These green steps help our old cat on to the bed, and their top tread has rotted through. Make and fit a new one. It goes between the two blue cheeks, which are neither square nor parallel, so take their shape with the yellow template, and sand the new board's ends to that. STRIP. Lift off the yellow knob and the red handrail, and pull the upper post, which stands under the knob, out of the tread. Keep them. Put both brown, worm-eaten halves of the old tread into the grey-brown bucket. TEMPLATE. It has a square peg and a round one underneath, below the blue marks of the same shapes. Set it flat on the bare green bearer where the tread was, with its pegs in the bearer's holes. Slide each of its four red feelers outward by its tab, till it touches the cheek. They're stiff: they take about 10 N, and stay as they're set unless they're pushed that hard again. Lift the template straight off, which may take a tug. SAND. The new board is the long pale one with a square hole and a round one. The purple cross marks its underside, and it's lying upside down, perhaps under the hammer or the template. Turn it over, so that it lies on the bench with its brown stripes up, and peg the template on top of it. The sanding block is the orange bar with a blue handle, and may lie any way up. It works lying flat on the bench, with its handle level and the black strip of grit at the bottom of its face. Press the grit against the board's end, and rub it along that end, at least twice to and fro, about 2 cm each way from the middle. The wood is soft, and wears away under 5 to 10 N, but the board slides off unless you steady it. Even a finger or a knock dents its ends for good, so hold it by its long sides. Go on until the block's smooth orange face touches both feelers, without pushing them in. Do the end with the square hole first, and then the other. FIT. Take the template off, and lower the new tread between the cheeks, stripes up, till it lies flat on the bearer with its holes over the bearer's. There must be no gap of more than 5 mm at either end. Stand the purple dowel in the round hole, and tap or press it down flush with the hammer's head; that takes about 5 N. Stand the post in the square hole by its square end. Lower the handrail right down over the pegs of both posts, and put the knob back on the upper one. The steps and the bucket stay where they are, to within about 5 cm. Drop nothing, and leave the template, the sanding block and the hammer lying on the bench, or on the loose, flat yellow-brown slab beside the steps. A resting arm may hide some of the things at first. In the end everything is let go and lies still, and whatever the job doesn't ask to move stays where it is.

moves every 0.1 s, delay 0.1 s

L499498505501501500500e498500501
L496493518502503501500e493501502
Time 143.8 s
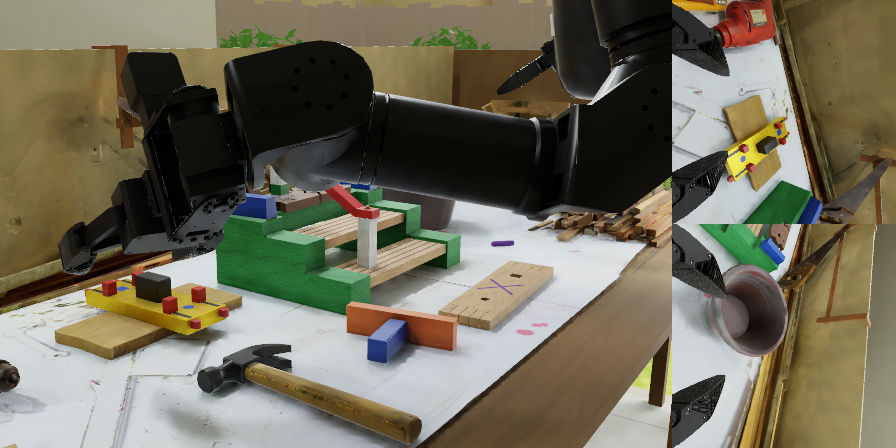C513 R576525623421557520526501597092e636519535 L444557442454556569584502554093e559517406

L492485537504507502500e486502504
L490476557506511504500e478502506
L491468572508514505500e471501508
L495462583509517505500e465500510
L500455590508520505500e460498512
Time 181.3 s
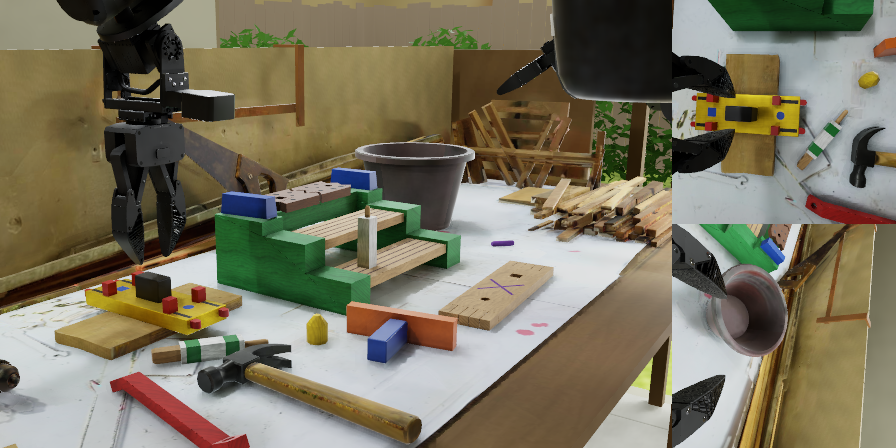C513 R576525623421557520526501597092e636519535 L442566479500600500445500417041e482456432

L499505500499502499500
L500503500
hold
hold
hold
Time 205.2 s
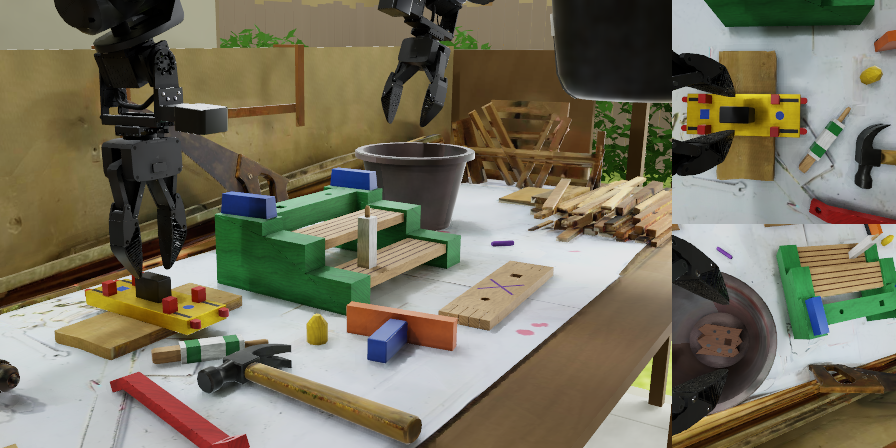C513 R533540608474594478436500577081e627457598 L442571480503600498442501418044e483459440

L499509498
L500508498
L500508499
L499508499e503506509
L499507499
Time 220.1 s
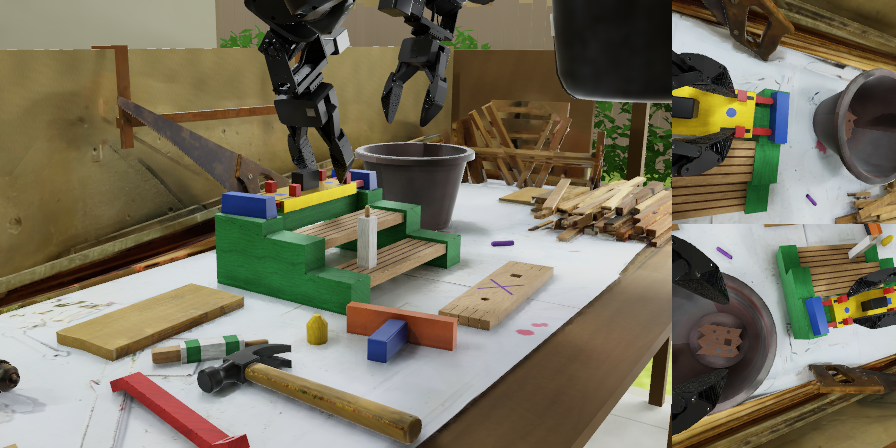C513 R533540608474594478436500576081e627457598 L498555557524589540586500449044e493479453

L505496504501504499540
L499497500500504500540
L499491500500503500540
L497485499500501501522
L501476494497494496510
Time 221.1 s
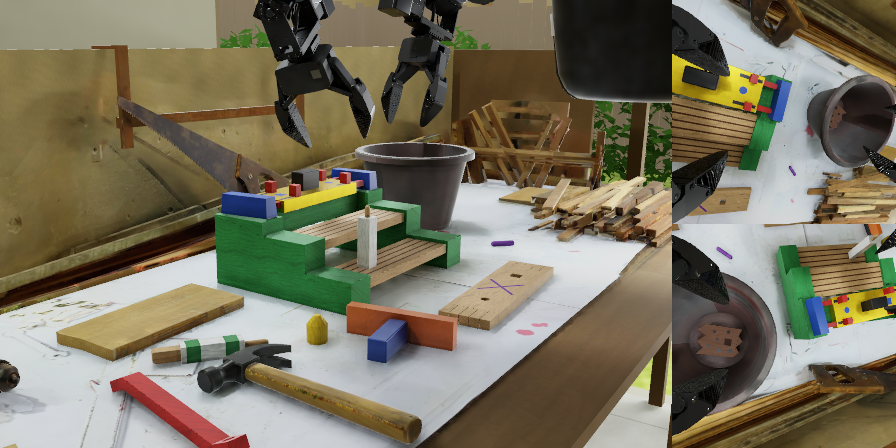C513 R533540608474594478436500576081e627457598 L504541549536586535590478463092e491476451

L515486474498487487500
L516487474498486486500
L516489473499486485500e499509470
L512490472500486486500
L509494471499485487500
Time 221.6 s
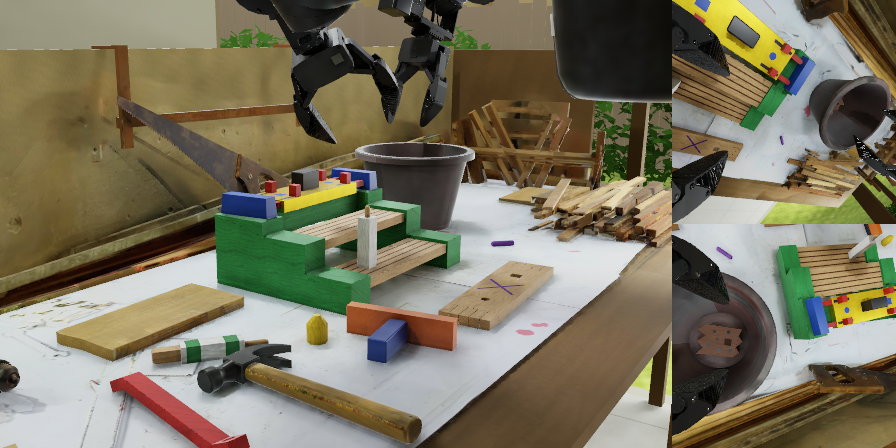C513 R533540608474594478436500576081e627457598 L514534535548577542587453486092e492484439

L513495470500486486500e508514456
L513496470501486486500
L513499468501486487500
L516499468503487486500
L516500467503487487500e517489432
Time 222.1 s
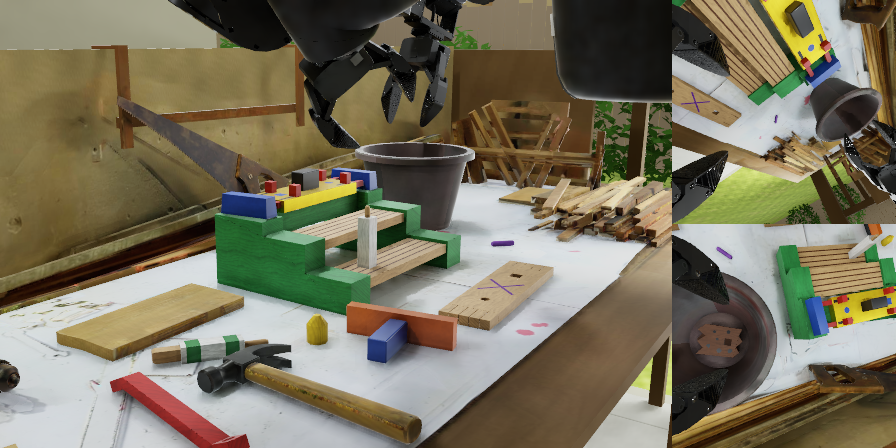C513 R533540608474594478436500576081e627457598 L521530521554563556573432505092e497489414

L517500467504486487500e520480430
L519502465504487488500
L521504465505488487500
L519503465506488488500
L520505465506488489500
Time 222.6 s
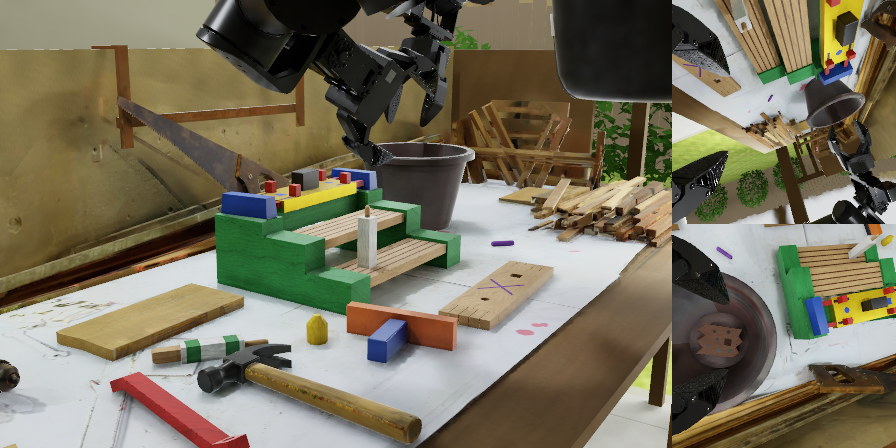C513 R533540608474594478436500576081e627457598 L529528506550542576553416511092e508478384

L522506464506488489500
L522508467505489489500e473425502
L521508475503494492500e471447515
L523510470504493491500e483472512
L522509468508489490500
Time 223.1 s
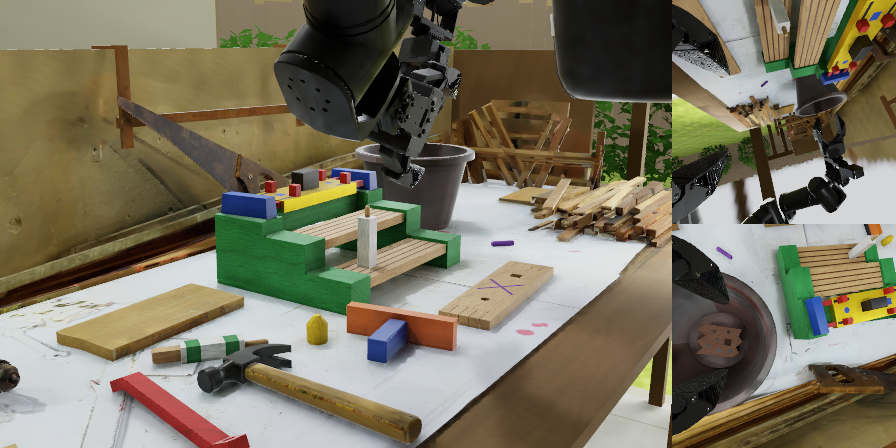C513 R533540608474594478436500576081e627457598 L535528494539523589537407508092e506452375

L523513465508488489500
L515511478504492493500
L510511483504493495500
L508508484507492496500
L510513482505492495500
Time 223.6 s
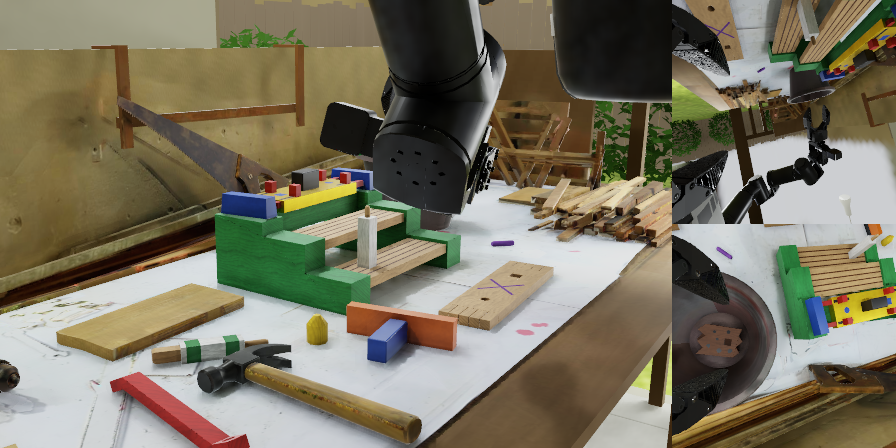C513 R533540608474594478436500576081e627457598 L542531482526506596525403499092e511457371

L507508489503495497500
L504509493503495498500
L502509495504495498500
L503510495503495498500
L502508496503497499500
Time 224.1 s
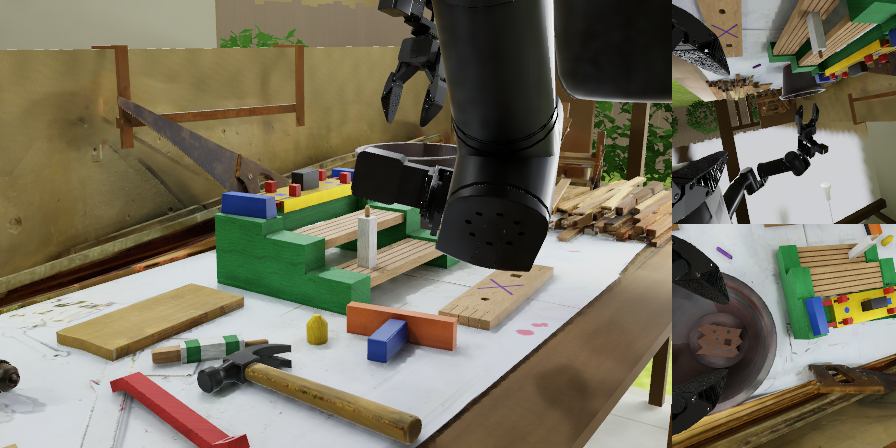C513 R533540608474594478436500576081e627457598 L545536477517497599520402494092e523466366

L502507497503497499500
L501507497502497499500
L502507497502497498500
L502507497503498499500
L502505498
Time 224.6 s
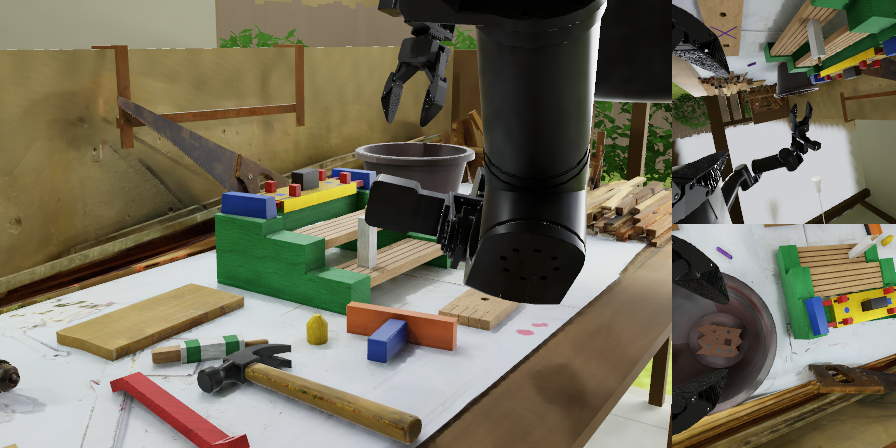C513 R533540608474594478436500576081e627457598 L546538475512492599518402490092e529471364

L501502500
hold
hold
R491499491500498500500e493502500
R471497467498494500500e476508499
R450494436495488501500e457516495
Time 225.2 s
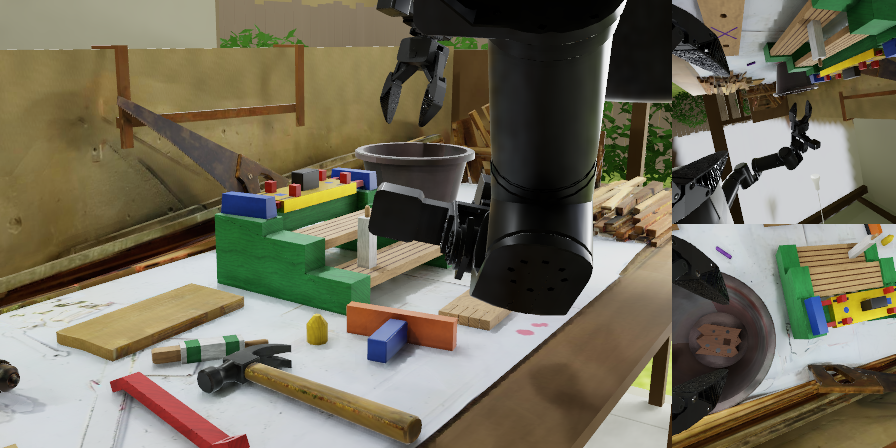C513 R530540606475594477435501576081e625458597 L546539475511491599518402489092e531473364

R442491417493486502500e449520491
R450490420493488502500e453519488
R467492443495492502500e469514490
R486496476498496501500e487506495
R497499496
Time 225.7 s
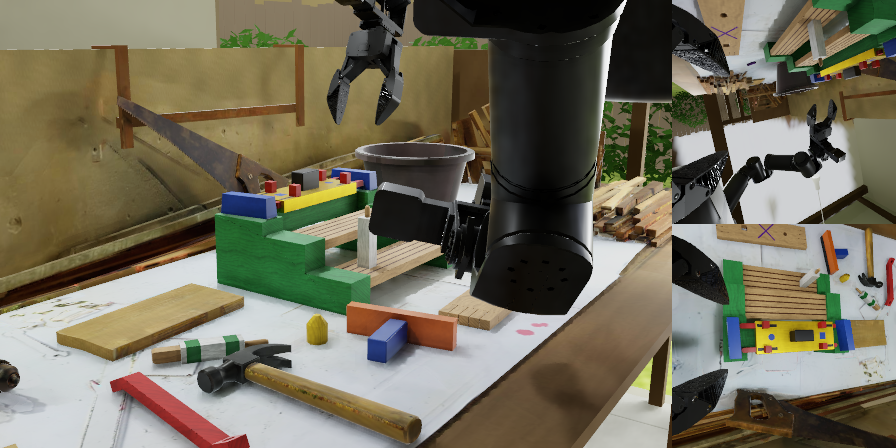C513 R509536573478591464422505562081e605465594 L546539475511491599518402489092e531473364

hold
hold
hold
R491504490500500501500e493503497
R470513466499499503500e474508489
R451522436498498504500e454514478
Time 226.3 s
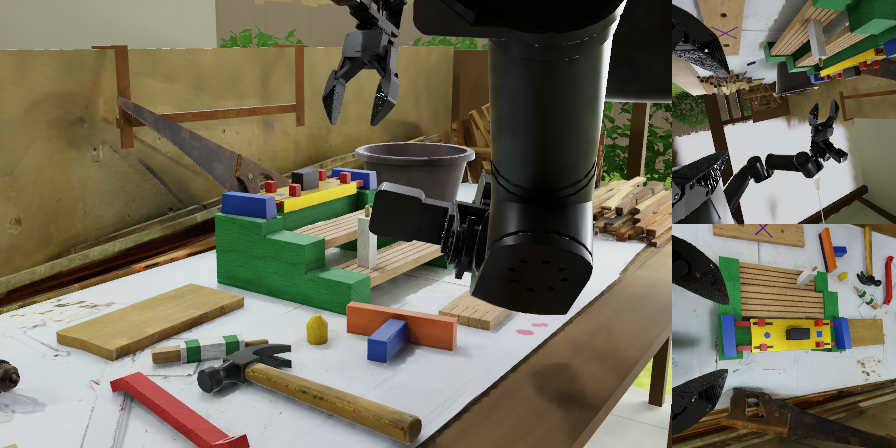C513 R505537570476590464422504562081e602466592 L546539475511491599518402489092e531473364

R447527418499497504500e444516468
R455524420499497503500e450513466
R473516444500498502500e467508475
R490507478e487503489
R499503497
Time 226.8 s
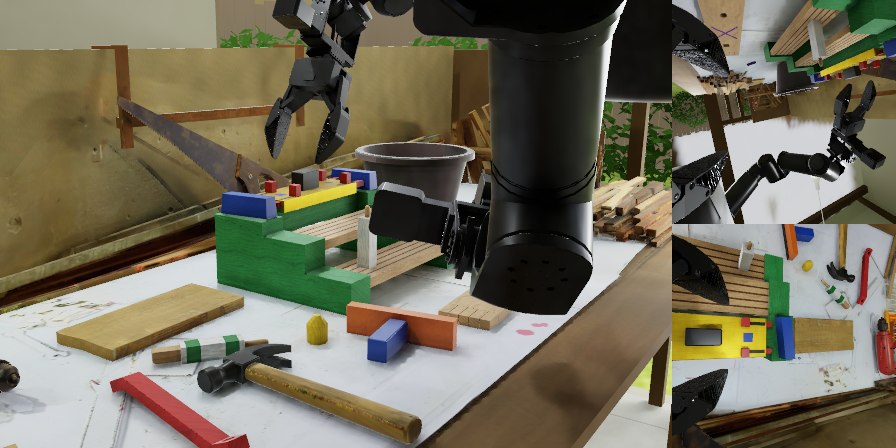C513 R484546538472588462419499559081e581472580 L546539475511491599518402489092e531473364

R501502502
hold
hold
R500506500500500499461
R499510498500500499461
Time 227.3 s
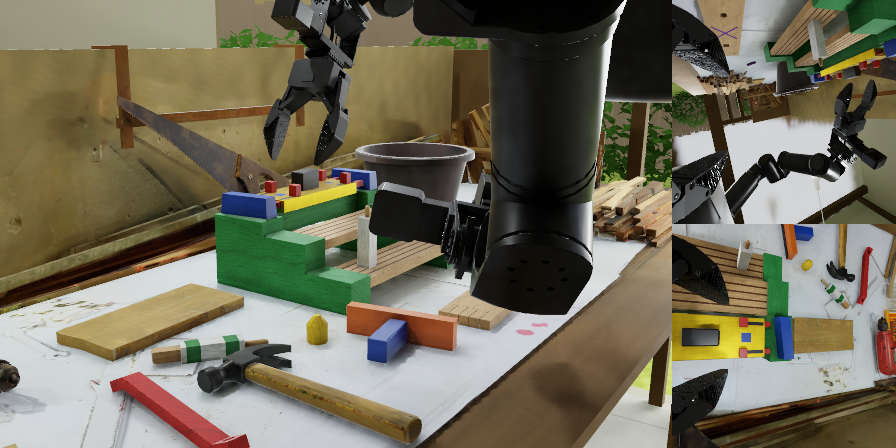C513 R483547538472588463420499560078e580472579 L546539475511491599518402489092e531473364

R498512496500500500468
R498511496500499500486
R499508498
R498507497500498500500
R497507496499497500500
